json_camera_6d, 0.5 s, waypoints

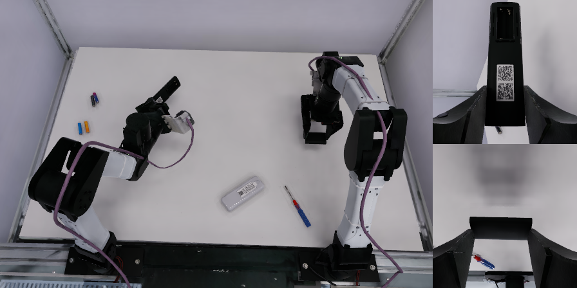R 300 -32 1025, -3 50 86, 100 5 0, 62. L -183 -115 1026, 27 -72 64, 36 70 62, 40. Camera 945, 0 -49 -87
{"right": {"position": [0.300, -0.032, 1.025], "rotation": [0.045, -0.862, 0.505, 0.999, 0.053, 0.002], "gripper": 0.062}, "left": {"position": [-0.183, -0.115, 1.026], "rotation": [0.890, -0.065, -0.452, 0.364, 0.696, 0.619], "gripper": 0.040}}

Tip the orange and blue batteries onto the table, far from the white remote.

{"right": {"position": [0.300, -0.032, 1.025], "rotation": [0.045, -0.862, 0.506, 0.999, 0.053, 0.001], "gripper": 0.051}, "left": {"position": [-0.099, -0.109, 1.034], "rotation": [0.704, -0.082, -0.705, 0.474, 0.793, 0.382], "gripper": 0.025}}
